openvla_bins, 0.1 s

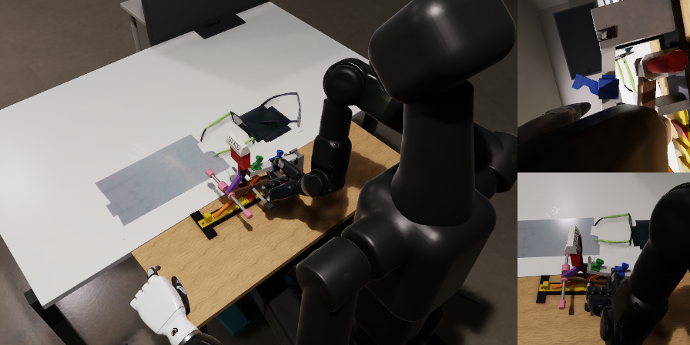R 31 -16 1299, -37 -64 67, -21 76 62, 32, tips -31 83 170, -32 136 177, -33 99 117, -52 101 114, -69 103 109. L -192 209 1017, -13 -31 94, -73 -61 -30, 31, tips -7 86 173, -7 137 185, 6 98 122, 25 101 123, 44 103 122. Camera 1054, 0 -68 -74

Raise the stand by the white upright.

127 127 130 128 128 128 81 128 128 128 128 128 128 128 128 128 128 128 128 128 128 128 128 128 128 128 128 128 86 128 128 128 128 128 128 128 128 128 128 128 128 128 128 128
